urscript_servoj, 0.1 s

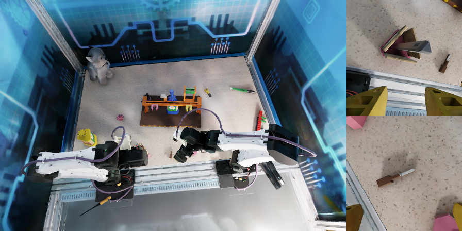R joints 66 70 30 -17 -4 15, 104 -35 59, 15 54 -83, 82 -54 -20, 87. L joints -90 49 50 -81 -22 -106, 64 171 163, 38 -16 -91, 25 -93 27, 34. Camera -185 9 982, 46 -2 -89, -9 -100 -2
servoj([1.1565, 1.2213, 0.5241, -0.2888, -0.0683, 0.2667]) # right
rq_move(18) # right
servoj([-1.5663, 0.8635, 0.8789, -1.4058, -0.3859, -1.8414]) # left
rq_move(162) # left

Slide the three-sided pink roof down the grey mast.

servoj([1.1914, 1.1019, 0.4621, -0.4461, 0.1002, 0.3475]) # right
rq_move(16) # right
rq_move(160) # left
